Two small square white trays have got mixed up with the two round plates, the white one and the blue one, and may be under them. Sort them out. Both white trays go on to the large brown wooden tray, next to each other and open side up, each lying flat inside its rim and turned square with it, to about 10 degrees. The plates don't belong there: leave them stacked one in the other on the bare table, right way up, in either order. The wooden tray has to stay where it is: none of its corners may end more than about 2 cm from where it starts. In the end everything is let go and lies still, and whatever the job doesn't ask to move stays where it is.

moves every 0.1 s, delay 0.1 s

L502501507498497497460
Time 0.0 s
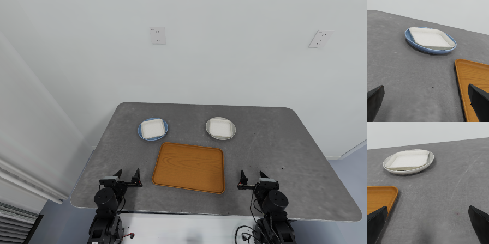C547 R582670328500525597599511497088 L437671332513524596597478492088

L504501514496494494460
L506498524495487488460
L506494531494481483465
L507485538495476479477
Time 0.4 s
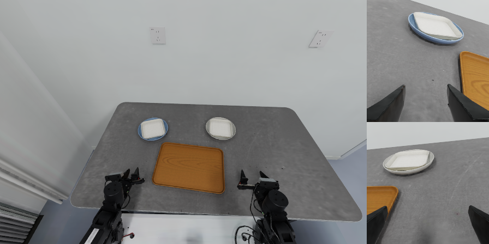C547 R582670328500525597599511497088 L440677336507536593596471504037

L508482542496474477491
L509488542494474476500
L510493541492474475500
L511496540490475476500
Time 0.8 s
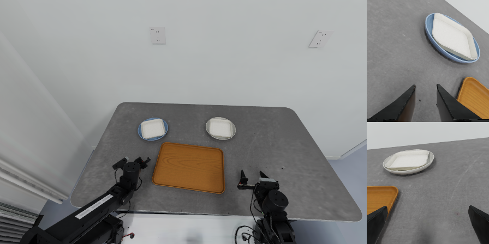C547 R582670328500525597599511497088 L443675350490547587579451536021

L511499538489475476500
L511501537488475477500
L511502536487475477500
L511503535487475477500
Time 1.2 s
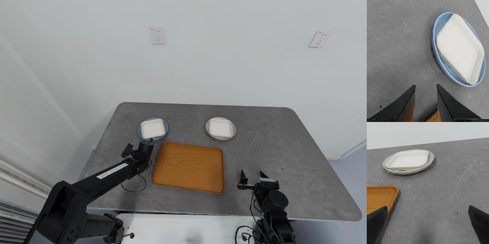C547 R582670328500525597599511497088 L448675365480564574548441564021

L512504534487476477500
L512505534486476477500
L512505533486476478500
L511506528487479481500
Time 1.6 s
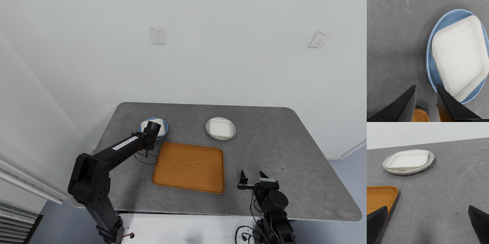C547 R582670328500525597599511497088 L453676379481581556509445583021

L509507524488482483500
L506510518491486487500
L503512514493489491500
L502509508496494495500
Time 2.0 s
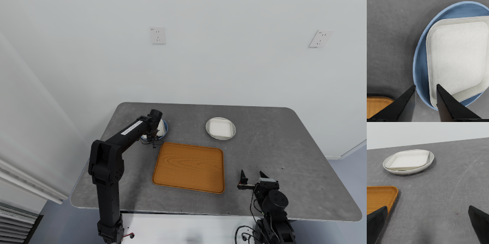C547 R582670328500525597599511497088 L456679388488590542481456588021

L501504504498497498500
L501500502
L501500502
hold
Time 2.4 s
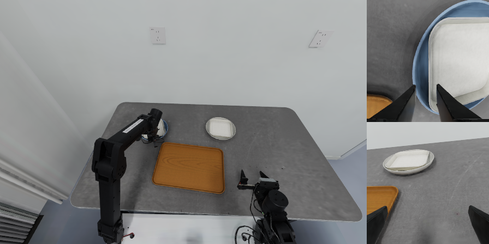C547 R582670328500525597599511497088 L456681389489591539476459588021

hold
hold
hold
hold
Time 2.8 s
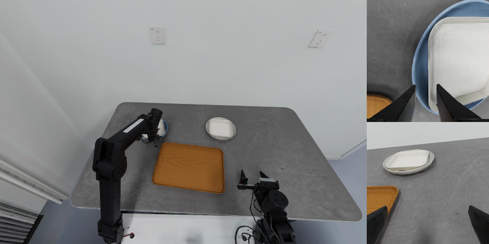C547 R582670328500525597599511497088 L457681390489591539476460588021

hold
hold
L499506505
L498513510502500500500
L497522514
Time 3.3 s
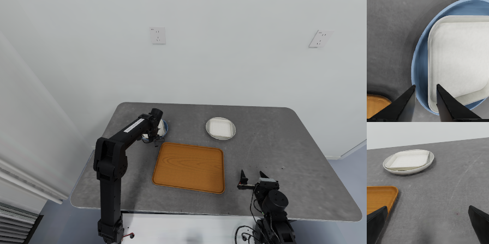C547 R582670328500525597599511497088 L457682391489591539476460588021

L496526516
L496523512
L497516508
L498507505
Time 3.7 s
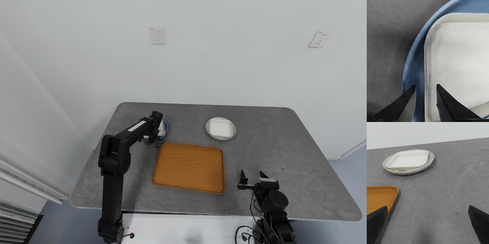C547 R582670328500525597599511497088 L456690395488591540475458588021

L499504502
hold
hold
hold
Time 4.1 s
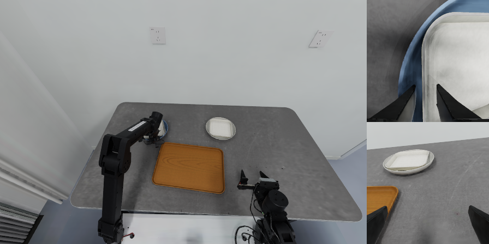C547 R582670328500525597599511497088 L456691396489591540476458587021

hold
hold
hold
hold
L500500500501500500479
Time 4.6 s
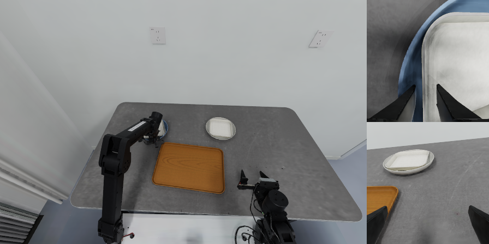C547 R582670328500525597599511497088 L456692396489591540476458588021

L500500500501500500479
L500499501501500500492
L500497501
L500497501
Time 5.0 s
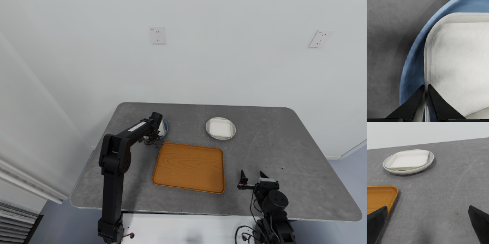C547 R582670328500525597599511497088 L456692396489591540476458588003

L500497501
L500492499
L501486497
L503478494
L505472493
L506476493
L505482494
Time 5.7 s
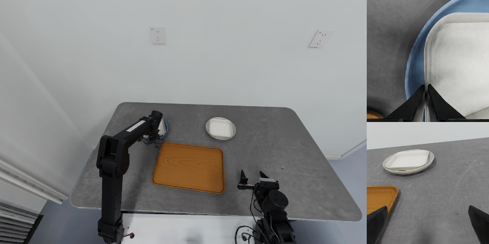C547 R582670328500525597599511497088 L457687393489591540477459588003

L502490496
L500494498
L499496500
L499496501
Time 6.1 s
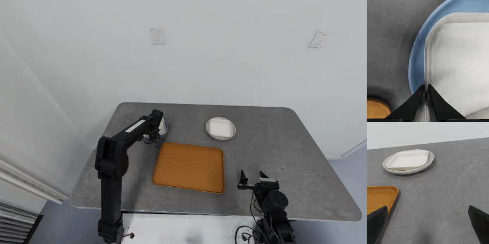C547 R582670328500525597599511497088 L458684392490591540476459588003

L499495501
L499495501
L499495501
L499495501
L499495501
L499496501
L500496501
L500496501
L500496501
L499496501
L499496501
L504496493501501501498
L508495485501502501498
L518495470500506500498
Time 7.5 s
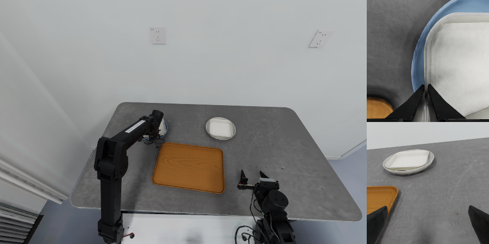C547 R582670328500525597599511497088 L458683390489591540477458588003

L525496460500509500498
L531497450500511500498
L534498446501513500498
L534499443501513500498
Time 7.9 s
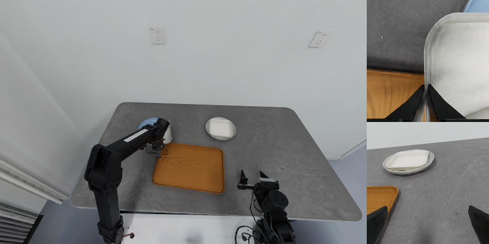C547 R582670328500525597599511497088 L468683373494591540489460591003

L534498444501512500498
L533498445501512500498
L532499445500511500498
L526509454500509500498
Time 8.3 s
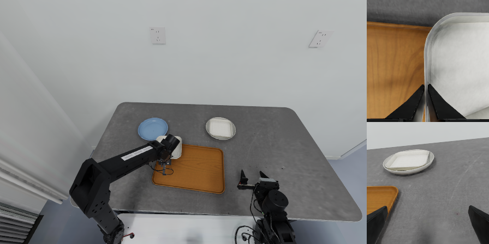C547 R582670328500525597599511497088 L481682350501592540506460591003

L520519463500508500498
L510524481501504500498
L506522495
L502517503
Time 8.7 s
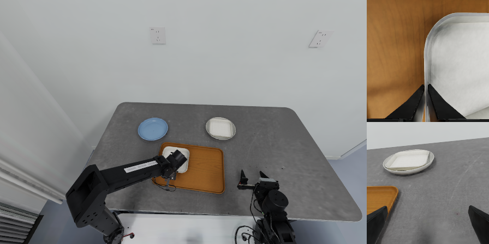C547 R582670328500525597599511497088 L487690337505592539515461591003

L501513502
L501506502
L501502502
hold
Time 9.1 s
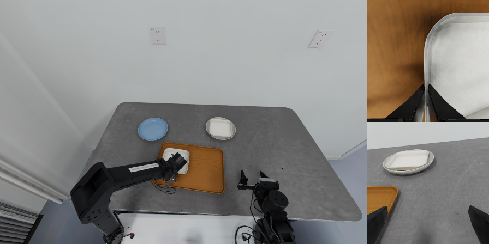C547 R582670328500525597599511497088 L487694337505592540514460591003

hold
hold
L499499500500500500524
L499499500500500500524
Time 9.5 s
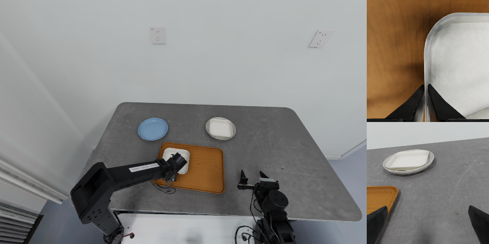C547 R582670328500525597599511497088 L487694337505591540514460590006

L499490496500500500517
L498480493
L487468502
L475462514
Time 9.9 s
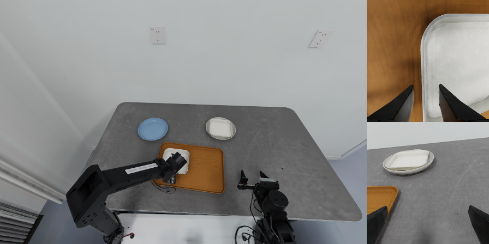C547 R582670328500525597599511497088 L487689337506591541514459590026

L462474532
L456489545499502501500
L454498551499503501500
L457497554501504500500
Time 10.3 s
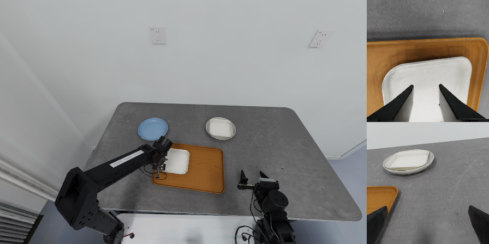C547 R582670328500525597599511497088 L472681351503591541511459591026

L457496555501505500500
L458496556501504499500
L463498549501504499500
L468499542500504499500
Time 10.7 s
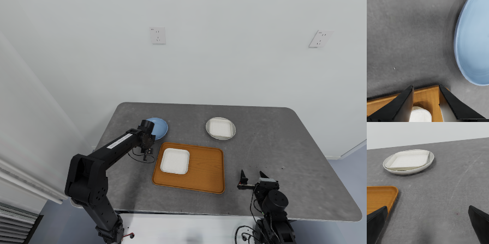C547 R582670328500525597599511497088 L454680373504591542511458590026

L480504530500504499500
L489509522
L498507511
L501501506
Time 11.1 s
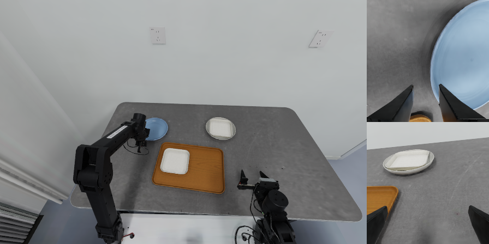C547 R582670328500525597599511497088 L447682383505591541513458590026

L502498502
L502499502
L502499502
L502499501
L502499501
L502499501
L502499501
L502499501
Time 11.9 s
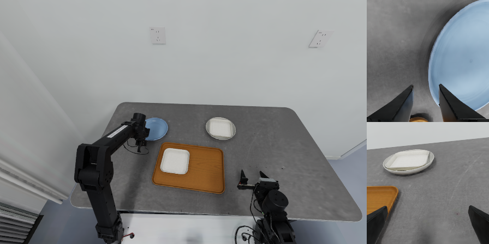C547 R582670328500525597599511497088 L447683384505591542514458590026

L501499501
hold
hold
hold
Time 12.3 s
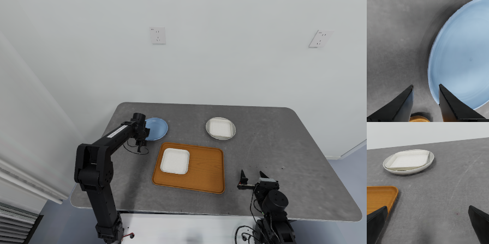C547 R582670328500525597599511497088 L447682384506591542514458590026

hold
L501507505
L502515508502500498500
L502524512502500498500
L502528513502500498500
L502524511
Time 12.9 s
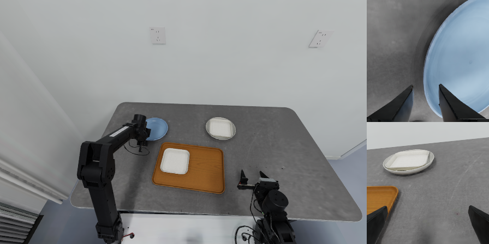C547 R582670328500525597599511497088 L448688388508590544513455589026

L502517507
L501509503
L501504501
L501502500
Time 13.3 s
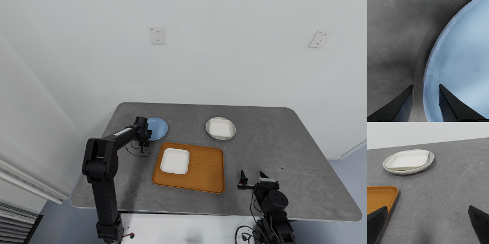C547 R582670328500525597599511497088 L448693390509589545513455588026

L500503499
L500503499
L500502499
L500502499
L500502499
L500503499
L500503499
L500502499
L500502499
L500502499
L500502499499499499474
L500502499499499499474
L500502499499500500487
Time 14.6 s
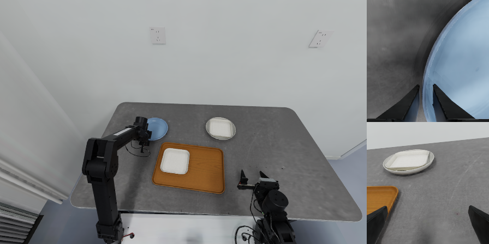C547 R582670328500525597599511497088 L448693391509589545513455588013

L500502499
L500502499
L500502499
L500496498
L501489497
L504481498
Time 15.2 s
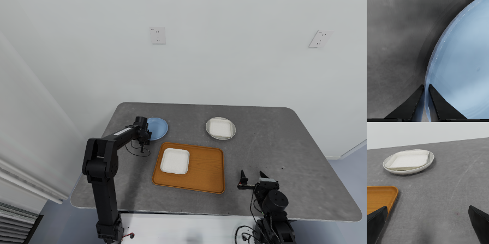C547 R582670328500525597599511497088 L448693390509589544513455589004

L508474500
L510477502
L510485501
L505494500
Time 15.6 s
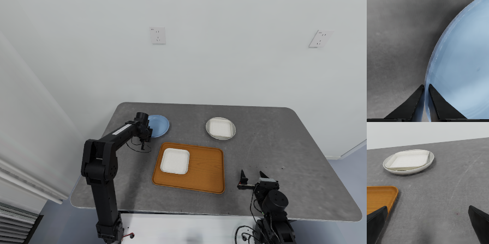C547 R582670328500525597599511497088 L451685390510590543514456589004

L502497500
L499498501
L499498501
L499498501
L499498501
L499498501
L499497501
L499497501
L499498501
L499498502
L499497502
L499497501
L510497503501501500497
L520497504501503501497
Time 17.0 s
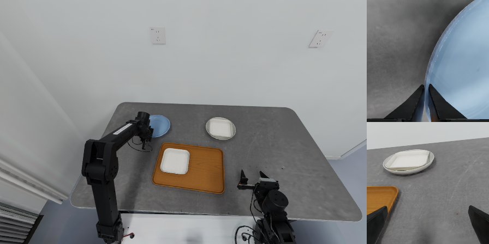C547 R582670328500525597599511497088 L452685390510590543514456589004

L542497506501508501497
L556499506500512501497
L567500507499515502497
L570500507498516502497
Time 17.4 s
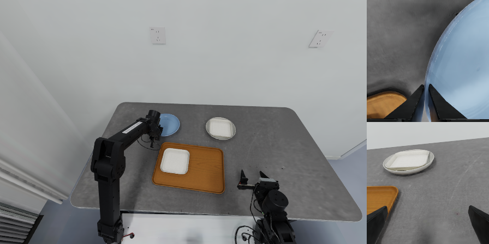C547 R582670328500525597599511497088 L469684392514590542525456586004

L564504505499515503497
L556508503499513503497
L535517503499508502497
L518524502499503502497
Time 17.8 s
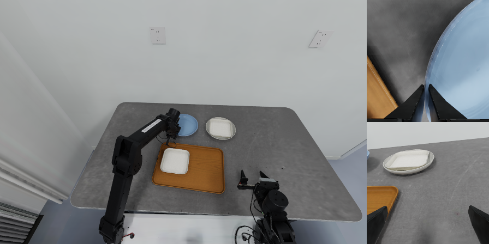C547 R582670328500525597599511497088 L493686394520590538542457580004

L505522502
L501515504
L501507503
L500506501
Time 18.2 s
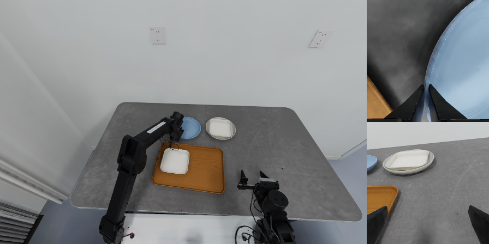C547 R582670328500525597599511497088 L496692395520591537544458580004

L499505499
L499505499
L499504499
L499504499
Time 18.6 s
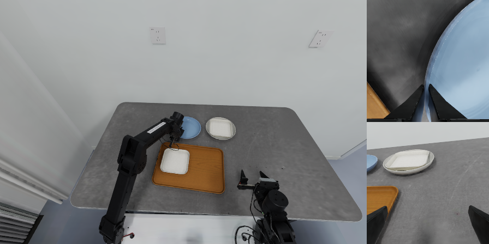C547 R582670328500525597599511497088 L496692395521590537543457579004

L498504498
L499504498
L499504499
L499504498
L498504498
L499504499
L499504498
R498500507498503503460 L499504498499500501523
R495501514497506506460 L498504498499500501523
R494497525495512512460 L497496496499500501516
R494493532495517517465 L496487493
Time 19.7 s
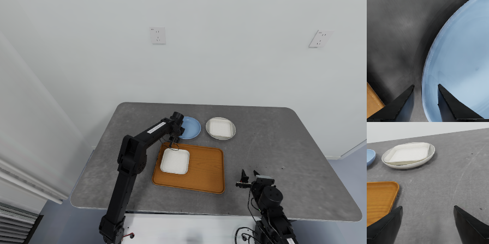C547 R580673331502532595599514493049 L496692395521590537544457579025

R493492539494522522477 L489473483500498500500
R492495541493524524491 L482463475501496500500
R491498541491524524500 L470469463501493500500
R491501539489524524500 L460479455501491501500
